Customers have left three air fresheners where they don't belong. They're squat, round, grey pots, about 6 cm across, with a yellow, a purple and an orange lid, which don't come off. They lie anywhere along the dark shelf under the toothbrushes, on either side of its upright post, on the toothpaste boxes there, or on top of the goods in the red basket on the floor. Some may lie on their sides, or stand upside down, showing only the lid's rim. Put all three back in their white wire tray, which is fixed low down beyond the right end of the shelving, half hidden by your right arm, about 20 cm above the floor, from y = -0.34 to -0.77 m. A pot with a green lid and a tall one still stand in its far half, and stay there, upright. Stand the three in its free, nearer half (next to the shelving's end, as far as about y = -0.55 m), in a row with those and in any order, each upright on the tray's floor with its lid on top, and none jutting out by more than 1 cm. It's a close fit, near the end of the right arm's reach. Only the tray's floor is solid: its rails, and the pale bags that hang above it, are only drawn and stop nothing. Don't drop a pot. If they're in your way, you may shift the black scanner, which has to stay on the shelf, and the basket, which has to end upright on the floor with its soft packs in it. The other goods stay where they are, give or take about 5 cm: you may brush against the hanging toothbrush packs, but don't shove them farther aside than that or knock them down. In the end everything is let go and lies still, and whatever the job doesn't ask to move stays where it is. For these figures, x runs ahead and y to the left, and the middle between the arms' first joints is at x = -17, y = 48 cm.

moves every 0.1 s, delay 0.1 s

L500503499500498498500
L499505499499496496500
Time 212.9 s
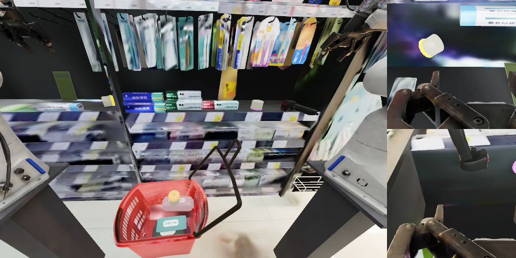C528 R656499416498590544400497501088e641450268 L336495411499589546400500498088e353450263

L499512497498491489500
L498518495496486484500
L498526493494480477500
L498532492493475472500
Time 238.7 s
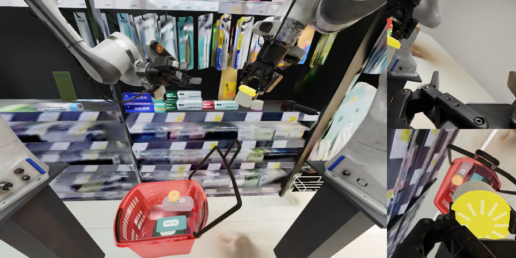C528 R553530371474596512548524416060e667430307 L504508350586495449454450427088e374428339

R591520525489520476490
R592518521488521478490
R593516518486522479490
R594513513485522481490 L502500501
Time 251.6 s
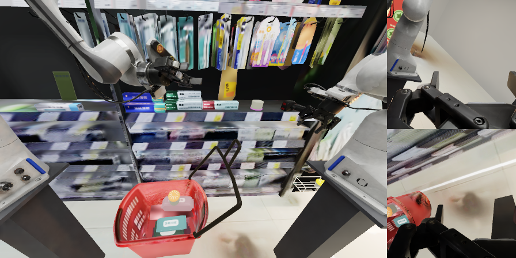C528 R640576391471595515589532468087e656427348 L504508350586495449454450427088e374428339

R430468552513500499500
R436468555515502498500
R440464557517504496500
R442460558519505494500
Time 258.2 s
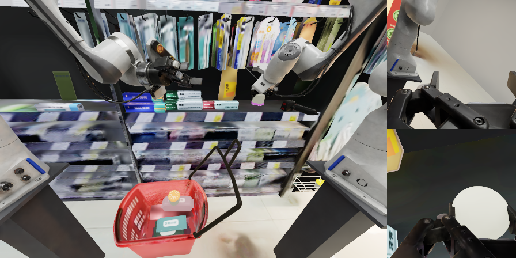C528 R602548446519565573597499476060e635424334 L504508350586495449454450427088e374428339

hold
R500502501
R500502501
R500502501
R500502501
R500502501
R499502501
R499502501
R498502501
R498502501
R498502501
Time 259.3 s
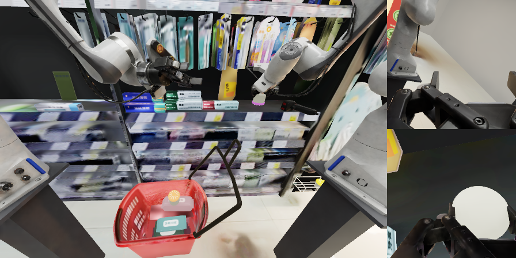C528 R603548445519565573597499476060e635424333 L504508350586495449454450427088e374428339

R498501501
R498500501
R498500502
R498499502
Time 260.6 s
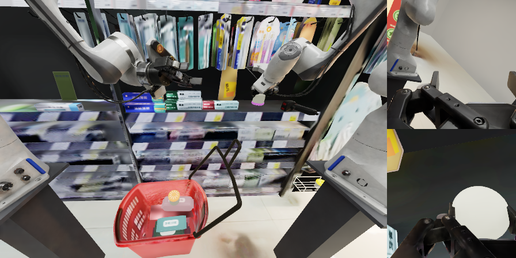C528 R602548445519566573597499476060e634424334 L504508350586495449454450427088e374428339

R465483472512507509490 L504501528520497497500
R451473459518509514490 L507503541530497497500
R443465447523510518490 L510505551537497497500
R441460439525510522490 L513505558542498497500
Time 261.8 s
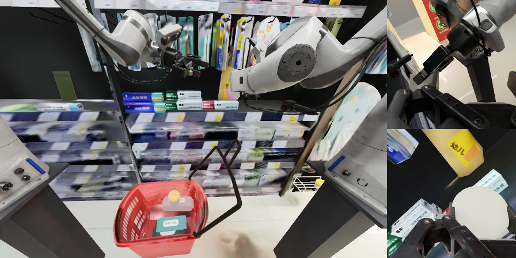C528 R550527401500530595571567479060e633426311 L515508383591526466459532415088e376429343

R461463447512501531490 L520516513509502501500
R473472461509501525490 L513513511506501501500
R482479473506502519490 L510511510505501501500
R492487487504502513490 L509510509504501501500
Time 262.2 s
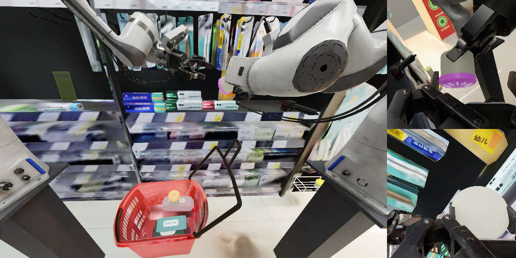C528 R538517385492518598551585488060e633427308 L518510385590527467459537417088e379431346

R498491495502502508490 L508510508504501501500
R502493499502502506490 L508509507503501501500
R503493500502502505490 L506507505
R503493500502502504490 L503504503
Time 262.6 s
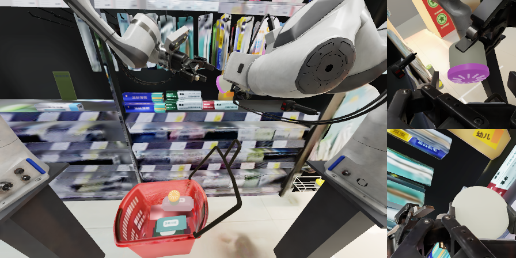C528 R536516383491517598546588489060e632426308 L520512386590529467458540419088e380432348

R503493500502502504490 L500501502
R503494499502502503490 L498499501
R502496499 L498498500
R501498499 L498498499
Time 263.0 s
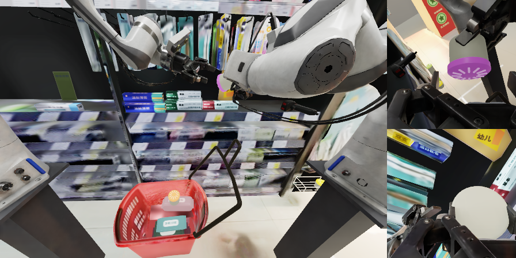C528 R536515383492515599544589490060e632426308 L521513387590529467457540419088e381433349

L498498498
L498498498
L498498498
L498498499
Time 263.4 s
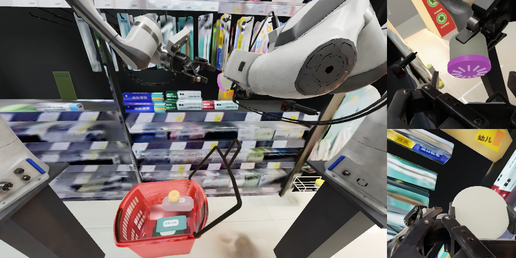C528 R537514383493515599543590490060e632426308 L521513387590529467457540419088e381433349

L498498499
L498499499
L498499499
L498499499
L498499499
L498500499
L497501499
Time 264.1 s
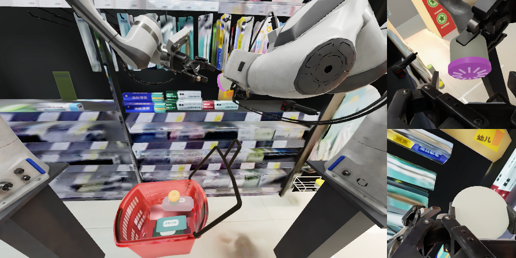C528 R537515383493515599543590489060e632426309 L521512387590529467457540419088e381433349

L497501499
L498501499
L498501499
L499500499
hold
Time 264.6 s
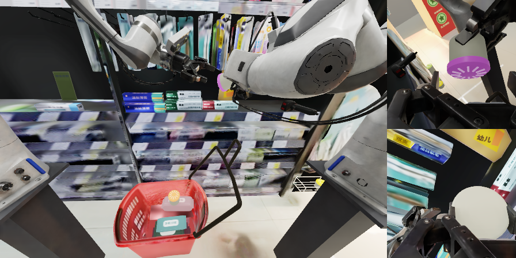C528 R537515383493515599543590489060e632426309 L521512387590530467457540419088e381433349

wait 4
L504502498
L508504496499499499500
L518508493
L528511489498498498500
L535513489498498498500
L541514492499497498500
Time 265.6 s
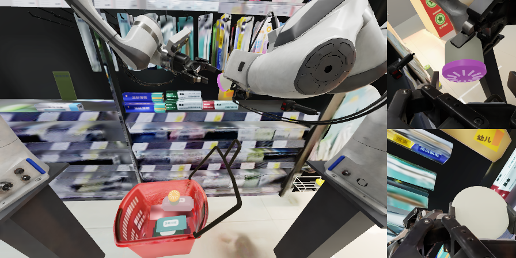C528 R537515383493515599543590489060e632426309 L522513384590529466457539418088e382433349

L541513497500497498500
L540512500501497498500
L536511502501498498500
L534510503501498498500
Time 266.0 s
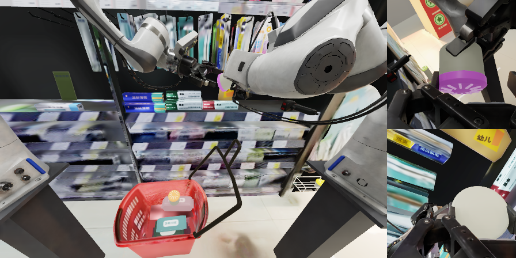C528 R537515383493515599543590489060e632426309 L529516380590529466457537418088e386435350

L529509504501498498500
L526508505501497498500
L521507505501497498500
L518506506502497498500
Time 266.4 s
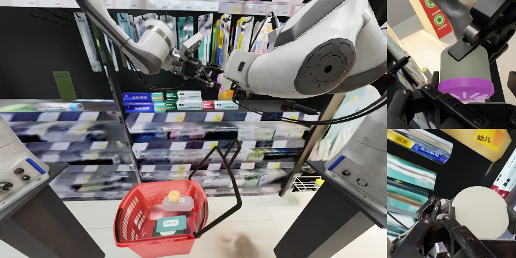C528 R537515383493515599543590489060e632426309 L534517379590529466457537418088e389438352

L516505506502498498460
L515505506502498498460
L514505505501498498460
L514506505501498498460
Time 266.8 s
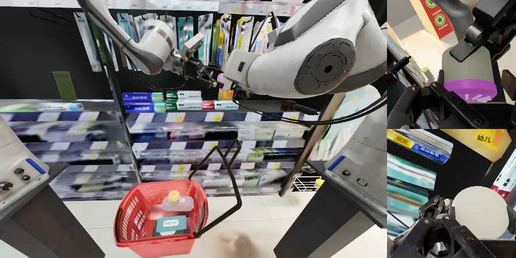C528 R537515383493515599543590489060e632426309 L534517380590529467458537418070e389438353

L512507501501499499460
R499499501 L510507500501499499460
R498497501 L508506499500499500460
R497497501 L508505499500499500460
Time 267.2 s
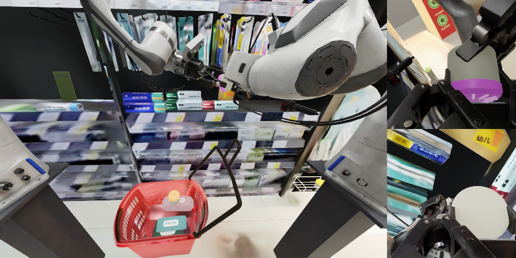C528 R537515383493515599544589490060e632426309 L536517381590528467458538418060e390439353

R497497501 L508505499
R497497501 L508505499
R497497501 L508505499
R497497501 L508505499
R497497501500500501528 L508505499
R497497501500500501528 L508505499
R497496496500500501527 L508505499
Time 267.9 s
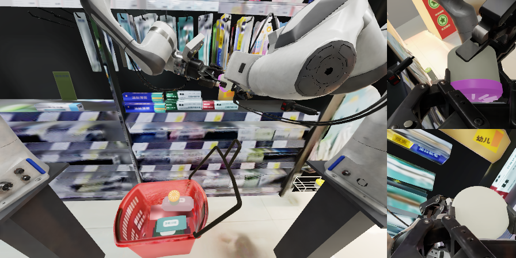C528 R537515383493515599544589489064e632426309 L536517381590528468458538418060e390439353

R499498490500499501520 L507505500
R502498478500499500512 L507504501
R505499467 L506502503
R506499462 L505503506503499500490
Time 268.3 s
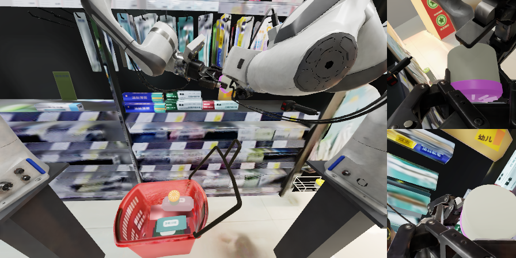C528 R536513382493515599542590489087e633426308 L537518380590528467458538417060e391439353

R507498463 L504504507506501502490
R508500475 L503508511512504505490
R511505487 L503509514518508507490
R516508497499503499500 L504512521526511511490
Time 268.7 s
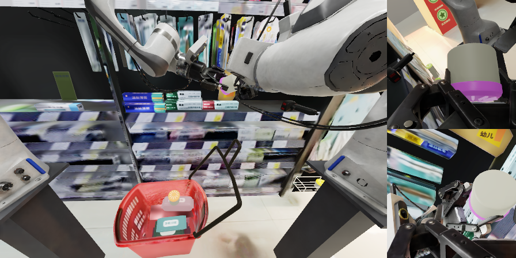C528 R534510372491514599541591491087e635427305 L538521382589533469457543421060e393441354

R520509502498505501500 L505515526531513513490
R529506507495508507500 L506517530535513515490
R537503512493510513500 L507518531536513515490
R548500517490513521500 L508519532537513516490
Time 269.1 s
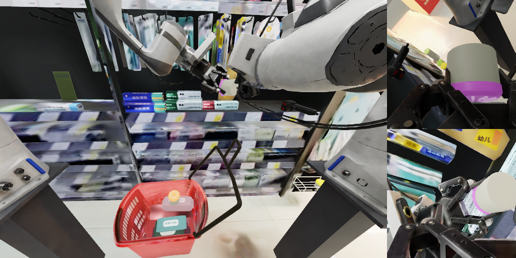C528 R537509373495516599537592487087e638428303 L539526390580553473442560444060e397443354

R556498520488515527500 L508519532537513516490
R561498522485517531500 L507518534537512516490
R563498523484517533500 L506517535537512516490
R561501523482517533500 L504515537537512517490
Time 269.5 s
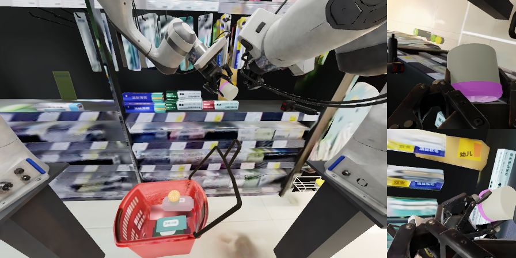C528 R548505379505528596510595471087e649430297 L542532399568572488427565479060e403447352

R559505523480518533500 L503514539537511518490
R556511522478518532500 L501512540537511519490
R552515521476518531500 L500512541537510519490
R549521519474517530500 L499513542537509519490
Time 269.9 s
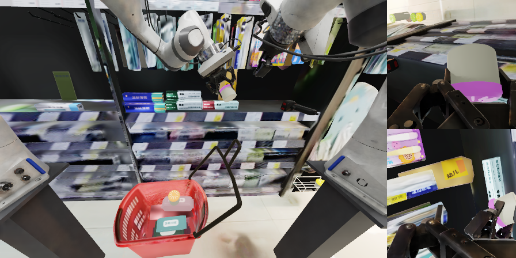C528 R562501388510548587473585456087e665435292 L544536408555583510417554514060e410452347

R547525517473516529500 L499514543537509519490
R545530515472515527500 L498518545537508520490
R543533512471514526500 L496521546537507520490
R542538509471513526500 L496527542529505516490
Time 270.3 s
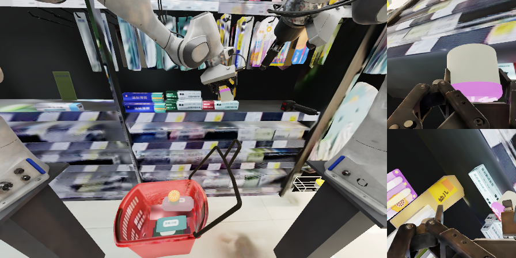C528 R575501396505570571441559446087e676440291 L545541417543583535413527541060e418459342

R540542506471512527500 L496531538522502512490
R536544500475509524500 L495529533513500507490
R531544496478507522500 L493525530508497504490
R523540492484505516500 L491518526505496502490
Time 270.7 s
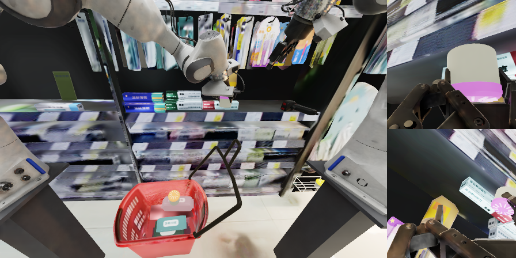C528 R586506401492586551421526444087e684445292 L546551423537579549415508551060e424468339

R516536489488503512500 L490512523503495501490
R509531488492501507500e515513499 L490507521502495500490
R505528488494500503500e511508501 L490505520501495500490
R502525488495499501500 L489503519501495500490
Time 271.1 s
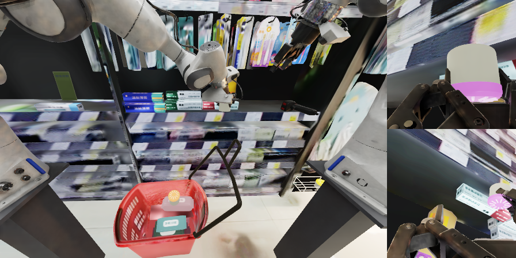C528 R591509402482588544417510446087e689450290 L546557425537578551415506552060e426473339

R500524488496499499500 L489502519500495501490
R499524489496498499500 L489500518500495501490
R499524489496498499500 L489498517500495501490
R499521490497499499500 L489497516500495501490
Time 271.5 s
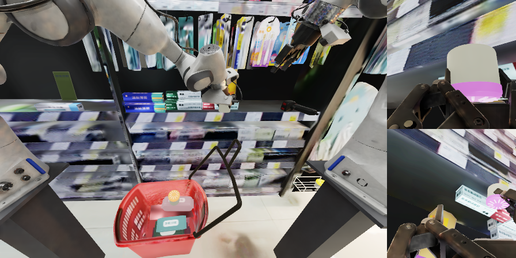C528 R591511401481589542416508446087e690451290 L546559426537578551415506552060e427474340

R499513493 L488497515500495501490
R500506497 L488497515500495501490
L488498513500496501490
R500498501 L491498509500497501490
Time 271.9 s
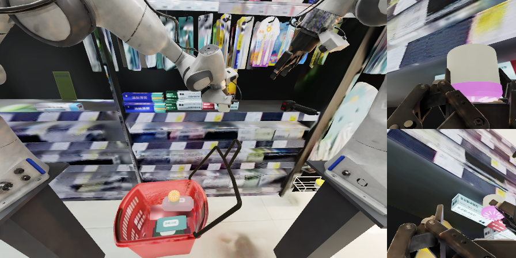C528 R591516398481590540417508444087e691451291 L545558428536577552414506550060e426474341

R500498501 L494498503
R500498501 L497498498
R500498501 L498498496
L498498496
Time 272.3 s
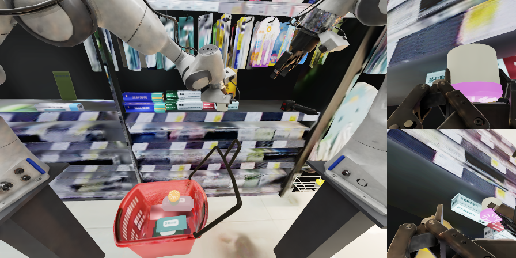C528 R591516398481590540417508444087e691451291 L544558431535577553413506548060e426474342

L498498496
L498499497
L498500498
L497501499
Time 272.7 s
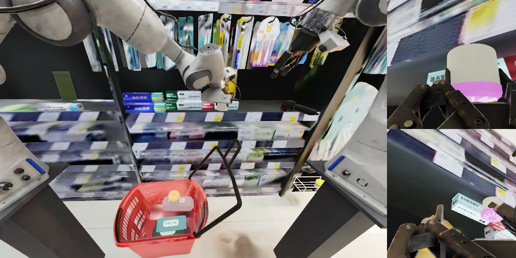C528 R591516398481590540417507445087e691451291 L544558430534577553413506548060e426474341

L497501499
L497501499
L498501499
hold
hold
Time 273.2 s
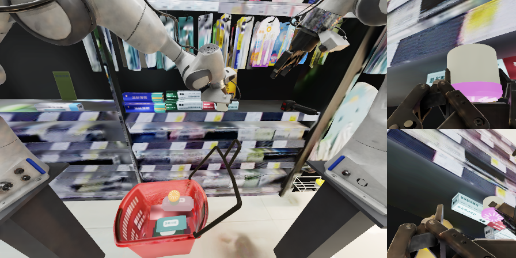C528 R591516398481589540417507445087e691451291 L544558430534578553412505548060e426474341

hold
hold
hold
hold
L500500501500500500521
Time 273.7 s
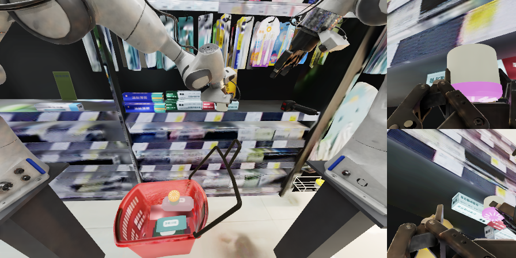C528 R591515399481589540417507445087e691451291 L543558430534578553412505548060e426473341

L500500501500500500521
L500500501500500500521
L500500501500500500514
L499499499
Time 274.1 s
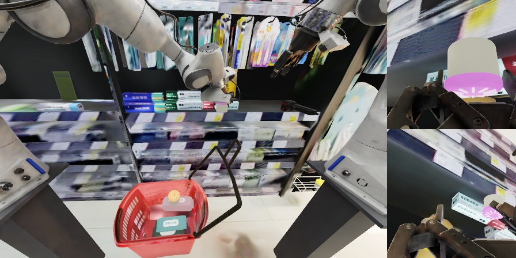C528 R591515399481589541417507445087e691451291 L543558430534578553412506548079e426473341

L498498497
L496492493
Re504500506 L493487489
Re505500506 L488475483
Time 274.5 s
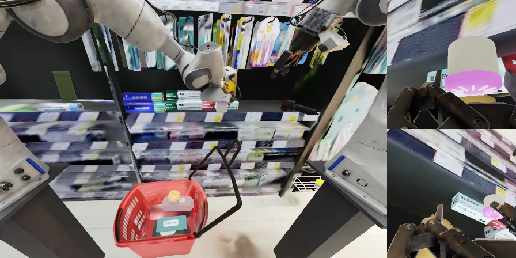C528 R591516399481589541417508445087e691451291 L543556429534578553412506548081e425472340

L484465477501501500500
R497500501499501500500 L473467461495496502507
R493499502498503500500 L463473447488490505507
R483499507498509499500 L452501437484480511506
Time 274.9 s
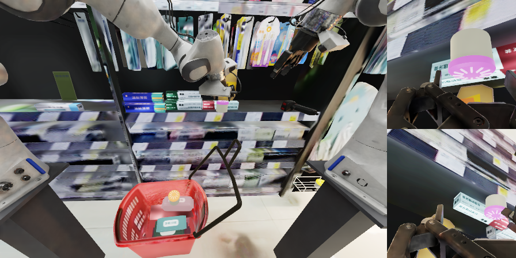C528 R591515399482589541416508446087e691450292 L540548423533578553412505547085e422464335

R474499512498514498500 L446524433483474515500
R459501519499520497500 L446547437489470517500
R447505525499525497500 L449561444495470517500
R436511531499529499500 L453570454502472515500
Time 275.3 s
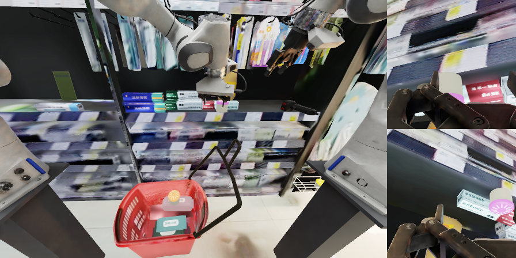C528 R585514401489590543409508458087e683442297 L525553403508589545403496525088e418456326

R430518535498531501500 L458574463508474513500
R426526539497531504500 L462578472513478510500
R423532541496531506500 L464579476516481507500
R425539543494530507500 L467580480517485504500
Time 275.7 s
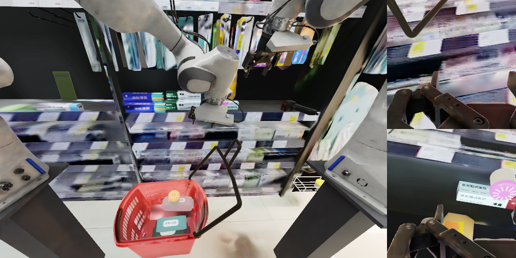C528 R567517408501590544401507487087e659428309 L509575389484587547402482500088e422463317

R428543544493529507500 L468581482517487502500
R441546541492524506500 L471581484515489498500
R453546538491519505500 L475583486514491495500
R468537529493513504500 L478585488511491493500
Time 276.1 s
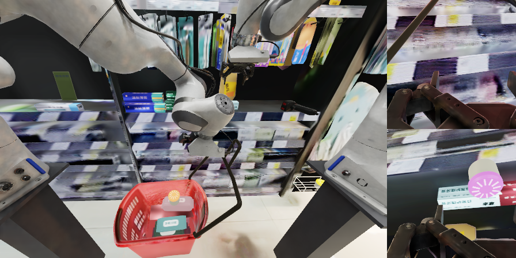C528 R549529418506593537401501514087e636424329 L496599381473579555404479483088e427475307

R478527522495509503500 L480588488509492491500
R487513513497505503500 L482591486505491490500
R492504507499502502500 L483595483502490488500
R496498503 L484597481499488487500
